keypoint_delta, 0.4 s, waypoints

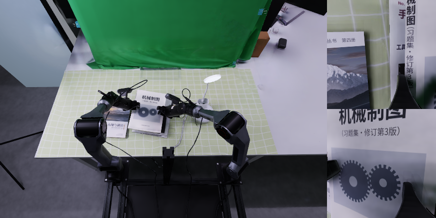R -13 921 477, -54 79 28, 81 58 -6, 28. L -171 906 510, 41 87 28, 91 -39 -14, 39. Camera 983, 0 88 48, 100 0 0

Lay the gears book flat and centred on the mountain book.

R449476492484479505470481511 L473496484515490486528496487
